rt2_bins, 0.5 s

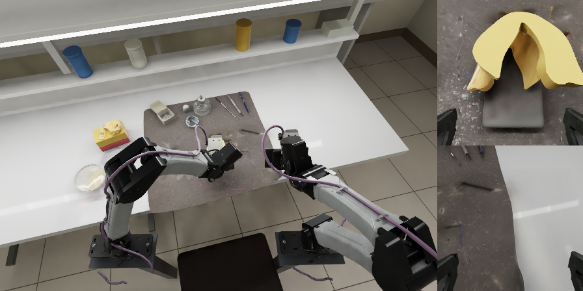R 287 -240 125, 77 1 -64, 1 -100 0, 89. L 322 1 30, 67 2 -75, 4 -100 0, 89. Camera -150 -22 861, 54 1 -84, -1 -100 -2

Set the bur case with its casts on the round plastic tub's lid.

0 128 128 128 128 128 128 0 128 129 127 127 128 128 0
